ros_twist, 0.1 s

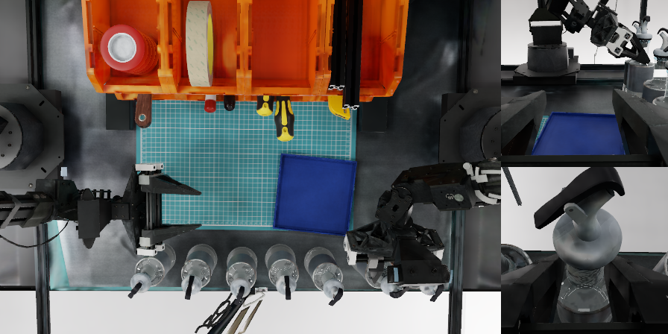R -242 -236 136, -84 -2 -54, -3 100 1, 27. L -118 97 178, 1 -98 21, -100 -1 0, 47. Camera -1 4 866, -7 0 -100, 1 -100 0

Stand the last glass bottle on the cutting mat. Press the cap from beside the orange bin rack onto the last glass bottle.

right_twist: {linear: {x: -0.001, y: 0.000, z: 0.005}, angular: {x: 0.00, y: 0.00, z: 0.00}}
right_gripper: {position: 0.013}
left_twist: {linear: {x: 0.000, y: 0.000, z: 0.000}, angular: {x: 0.00, y: 0.00, z: 0.00}}
left_gripper: {position: 0.047}
